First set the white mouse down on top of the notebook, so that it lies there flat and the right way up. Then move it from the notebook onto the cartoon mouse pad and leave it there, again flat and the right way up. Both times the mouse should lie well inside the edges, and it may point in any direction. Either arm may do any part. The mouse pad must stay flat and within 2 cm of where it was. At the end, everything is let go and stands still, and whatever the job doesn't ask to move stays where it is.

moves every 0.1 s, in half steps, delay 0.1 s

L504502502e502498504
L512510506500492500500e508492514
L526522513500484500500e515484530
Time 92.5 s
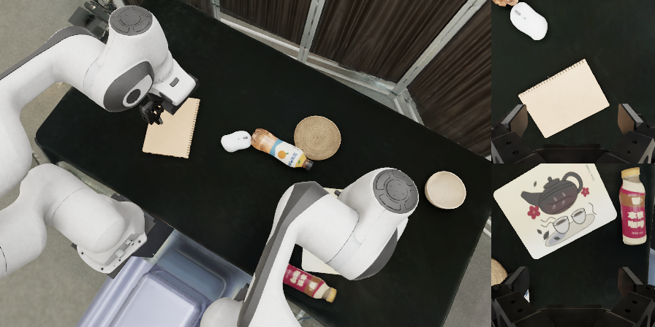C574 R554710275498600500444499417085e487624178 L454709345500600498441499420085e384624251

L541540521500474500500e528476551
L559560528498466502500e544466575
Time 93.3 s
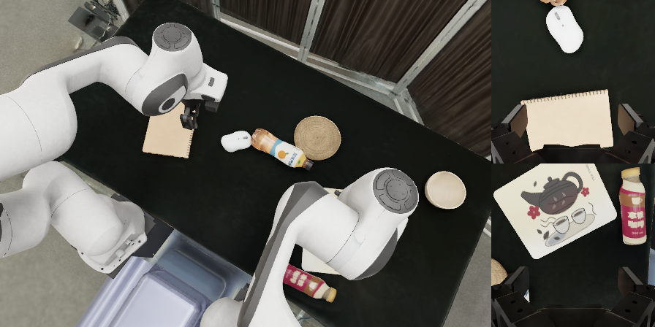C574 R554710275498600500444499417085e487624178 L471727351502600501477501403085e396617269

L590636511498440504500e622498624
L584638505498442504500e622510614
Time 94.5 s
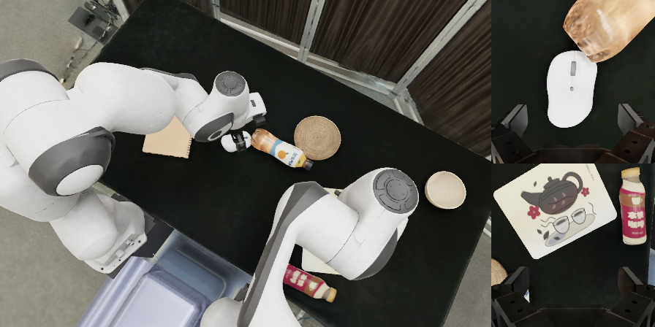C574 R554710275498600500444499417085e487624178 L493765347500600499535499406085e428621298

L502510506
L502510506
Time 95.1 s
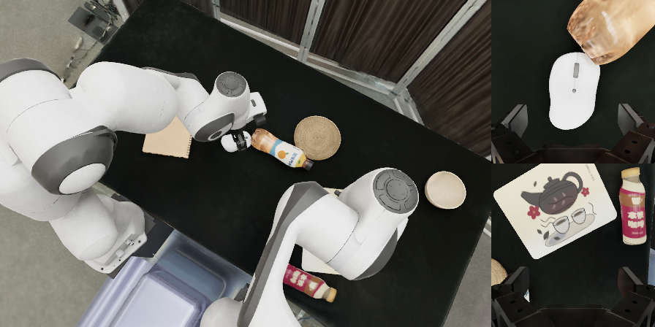C574 R554710275498600500444499417085e487624178 L493766348500600500537500407085e429621298

hold
hold
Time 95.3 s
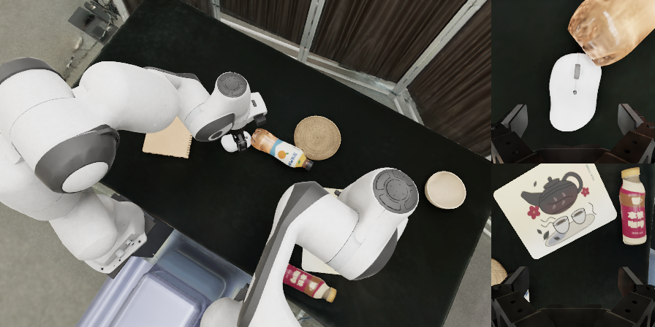C574 R554710275498600500444499417085e487624178 L493767348500600500537500407085e430622299

hold
L498496498
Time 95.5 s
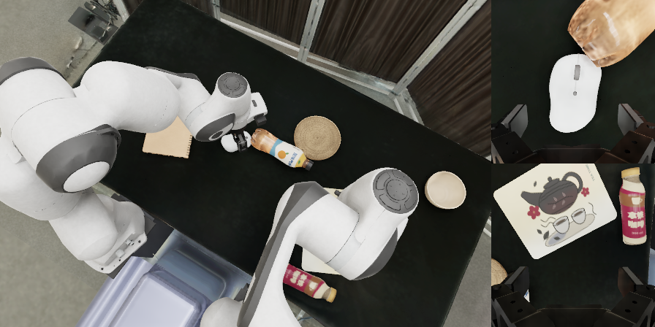C574 R554710275498600500444499417085e487624178 L493767348500600500537500407085e430622299

L498496498
L498496498
L498496498
L498496498
L498496498
L500516500500512500500
L504534500500524500500
L504554500498522500500
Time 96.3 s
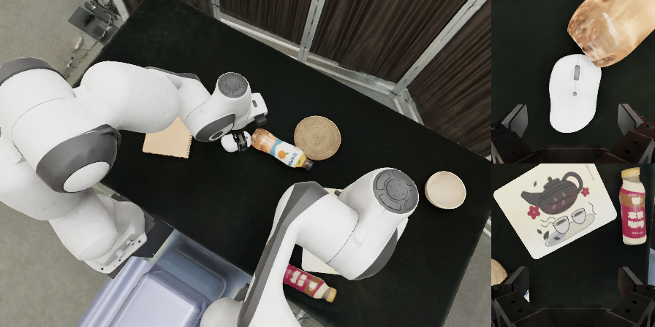C574 R554710275498600500444499417085e487624178 L494767348500600501535501406085e430622299

L504570498498516500500
L502570498498510500500
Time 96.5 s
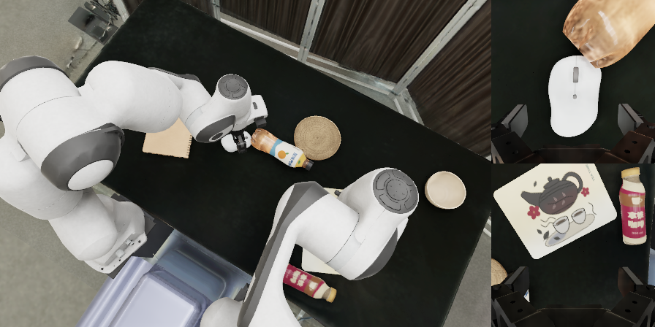C574 R554710275498600500444499417085e487624178 L494770349500600501530501405085e432623300

L504564500498508500500
L504544500498506500500
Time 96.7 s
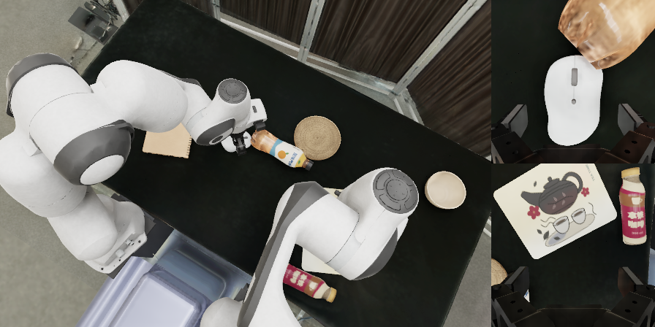C574 R554710275498600500444499417085e487624178 L493774348500600501529501404085e435625303

L506526502
L508512504
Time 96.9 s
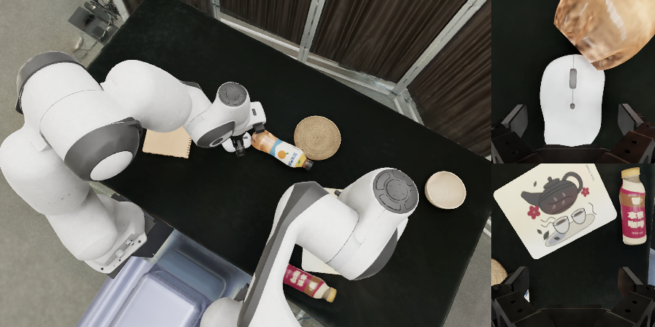C574 R554710275498600500444499417085e487624178 L493778348499600500529501404085e437626304

L508506504
L508506504
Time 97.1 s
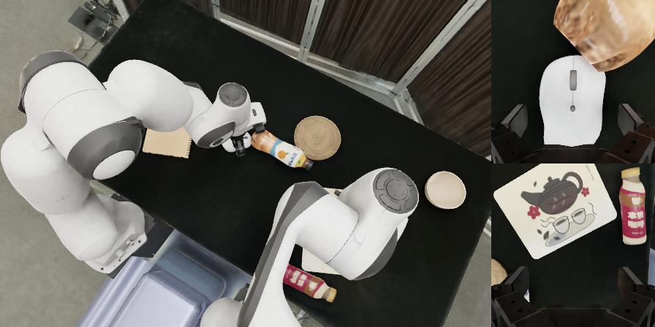C574 R554710275498600500444499417085e487624178 L493778348499600500529501404085e437626305

L504506502
L502508500
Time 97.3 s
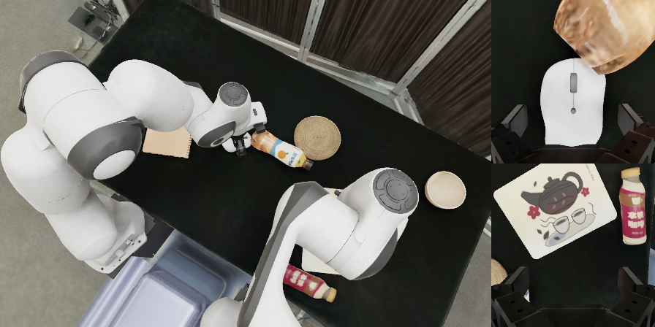C574 R554710275498600500444499417085e487624178 L494778348500600501527501404085e437626305

L500506500
L500504502
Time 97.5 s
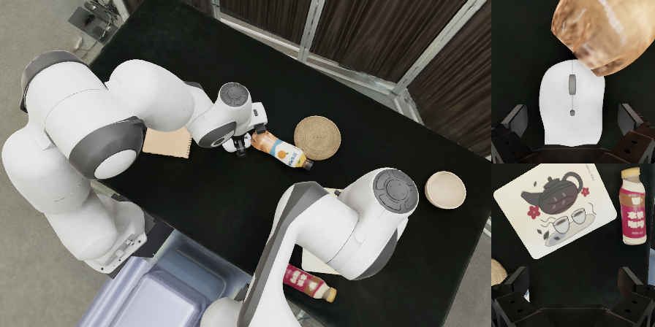C574 R554710275498600500444499417085e487624178 L494778348500600500527501404085e438627305

hold
hold
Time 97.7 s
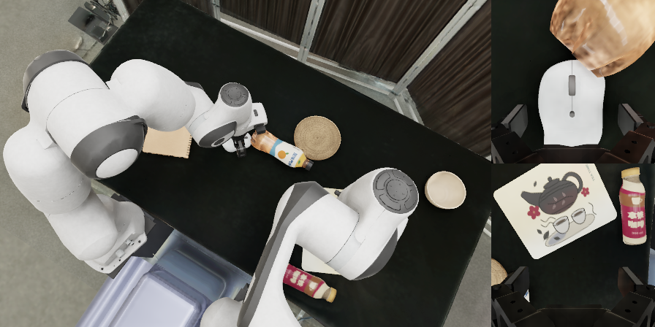C574 R554710275498600500444499417085e487624178 L494779348499600500526500404085e438627306

hold
hold
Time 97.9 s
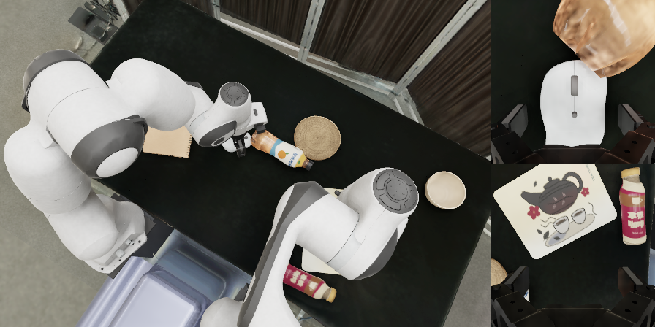C574 R554710275498600500444499417085e487624178 L494779349500600500527500404085e438627306

hold
hold
L500498498500500500460
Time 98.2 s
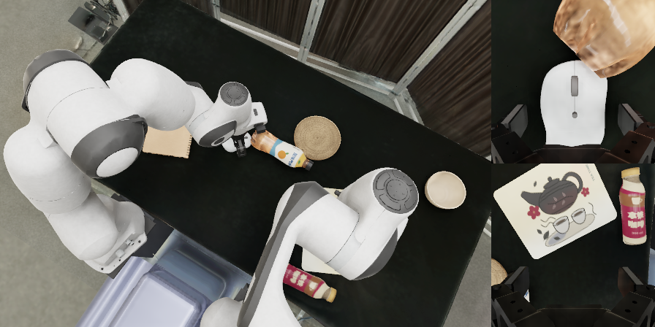C574 R554710275498600500444499417085e487624178 L494779349500600500526500404085e438627306

L500498498500500500460
L500496498500500500460
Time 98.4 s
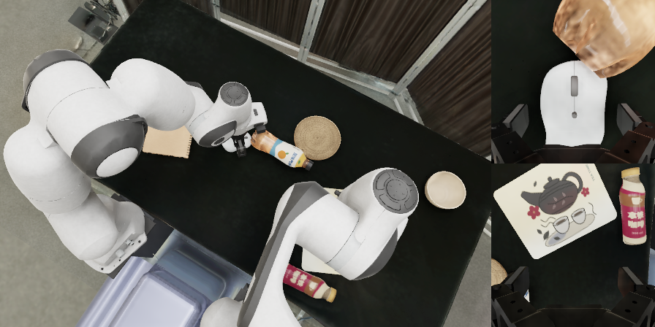C574 R554710275498600500444499417085e487624178 L494779349500600500526500404076e438627306

L500496498500500500460
L498496498500500500460
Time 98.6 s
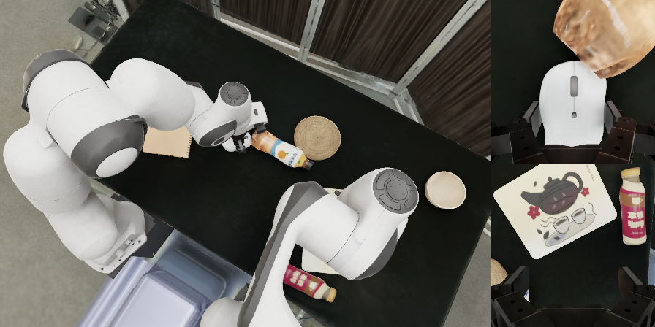C574 R554710275498600500444499417085e487624178 L494779349500600500526500404057e438627306

L498496498500500500460
L498496498500500500460
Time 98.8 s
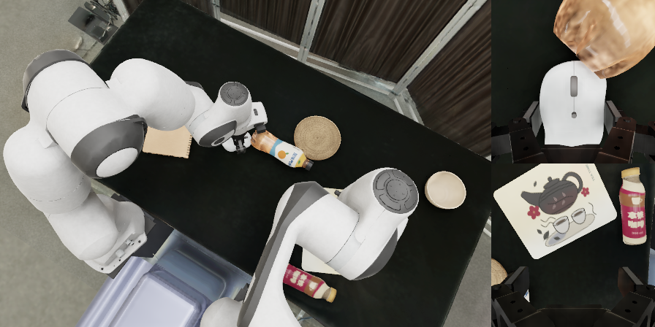C574 R554710275498600500444499417085e487624178 L494779349500600500526500404057e438627306

L498496498
L498496498
L498496498
L498496498
L498496498
L498496498
L498496498
L498496498
L498496496
L498496498
L498498498
L496498498
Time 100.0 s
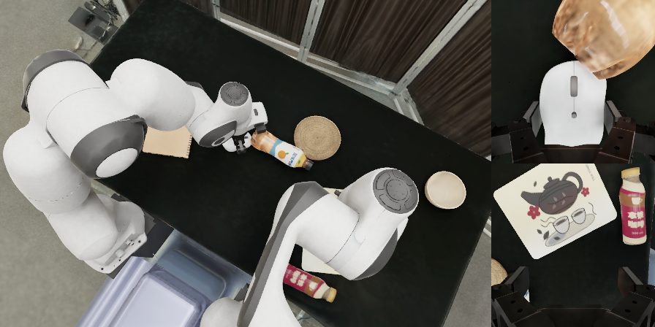C574 R554710275498600500444499417085e487624178 L495779349500600500526500404057e438627306

L496498498
hold
